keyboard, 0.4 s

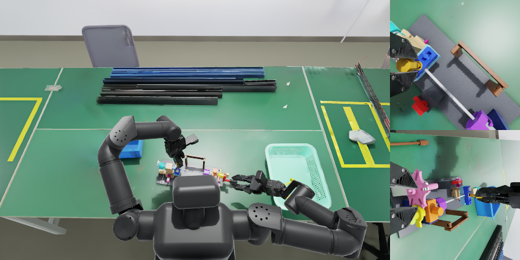R 199 1196 444, -80 50 33, 37 -1 93, 30. L -101 1218 551, 0 100 0, 57 -1 -82, 22. Camera 1384, 0 84 54, 100 1 0

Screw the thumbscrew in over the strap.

L> f5 x22
